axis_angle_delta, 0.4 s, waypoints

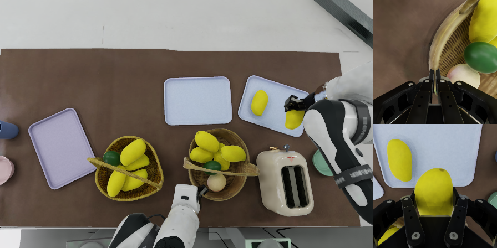R 612 -418 152, 0 1 -100, -34 -94 -1, 59. L 323 -59 75, 22 -24 -95, 63 -70 33, 6. Camera 454 -4 851, 16 -2 -99, 0 -100 2

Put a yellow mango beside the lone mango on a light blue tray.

right position: 4.8 -1.0 -6.5; rotation: 0.21 0.59 -0.78 9.5; gripper: 1.9
left rotation: -0.78 0.61 -0.15 0.1; gripper: 0.0
